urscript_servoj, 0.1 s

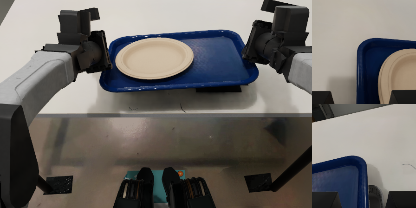R joints 0 124 99 -4 -3 12, 607 -231 116, 87 5 -48, -6 -98 -20, 16. L joints -6 126 103 -15 2 -13, 587 170 93, 78 -12 -61, 1 -98 20, 17. Camera 60 24 625, 59 0 -81, -1 -100 -1
servoj([-0.0003, 2.1691, 1.7240, -0.0623, -0.0448, 0.2049]) # right
rq_move(201) # right
servoj([-0.1088, 2.2075, 1.8035, -0.2574, 0.0376, -0.2320]) # left
rq_move(195) # left

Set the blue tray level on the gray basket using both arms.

servoj([-0.0978, 2.1503, 1.7071, 0.0624, -0.1516, 0.1812]) # right
rq_move(255) # right
servoj([-0.1934, 2.1961, 1.8520, -0.1459, -0.0515, -0.2809]) # left
rq_move(255) # left
